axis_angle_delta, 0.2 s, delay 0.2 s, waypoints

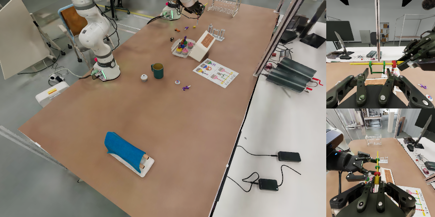R 473 -64 366, 6 74 -67, 100 -8 0, 17. L 468 9 340, 94 -5 -33, -5 -100 0, 63. Camera 861 -1148 858, -32 50 -81, 86 50 -3

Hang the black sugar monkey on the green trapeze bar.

right position: 0.0 0.0 0.0; rotation: 0.90 0.32 0.31 0.7; gripper: 0.0
left position: -5.6 0.7 0.6; rotation: 0.76 0.56 -0.32 8.0; gripper: 6.2
